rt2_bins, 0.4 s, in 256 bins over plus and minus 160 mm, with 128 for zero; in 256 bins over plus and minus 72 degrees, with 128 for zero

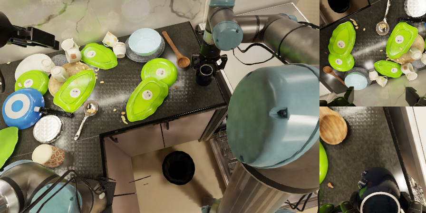R 554 -121 91, -21 0 -98, 0 -100 0, 73. L 380 352 432, 49 -4 -87, 6 100 -1, 88. Camera 77 -10 771, 41 10 -91, 11 -99 -6

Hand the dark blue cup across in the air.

0 128 128 128 128 128 128 161 128 73 91 129 113 89 0
